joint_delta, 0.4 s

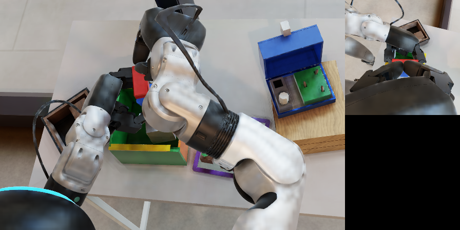R joints -74 -22 43 0 -9 75 33, 353 32 241, -17 63 -76, 97 25 -1, 0, tips -18 87 123, -17 91 119, -51 43 53. L joints -29 10 -20 -4 22 59 -4, 352 49 118, 19 -78 -59, 97 22 2, 19, tips 19 69 125, 15 90 124, 47 33 51. Camera 1 -199 854, 40 25 -88, 12 -97 -23

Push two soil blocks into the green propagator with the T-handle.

R521532508514489498469500t500500500 L496495498504497500499481t500500500i500500500
